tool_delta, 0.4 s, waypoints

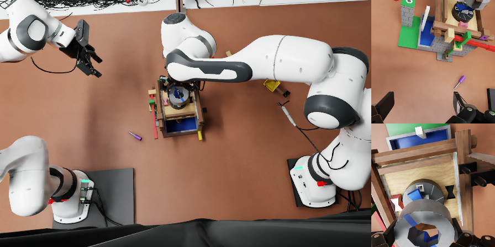R -37 929 469, 0 97 -25, 100 -1 -3, 81. L -360 896 577, 51 84 -16, 16 -28 -94, 88. Camera 1171, -1 94 35, 100 1 0

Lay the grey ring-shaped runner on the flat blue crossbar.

R513494510502500502460 L500500500500500500501
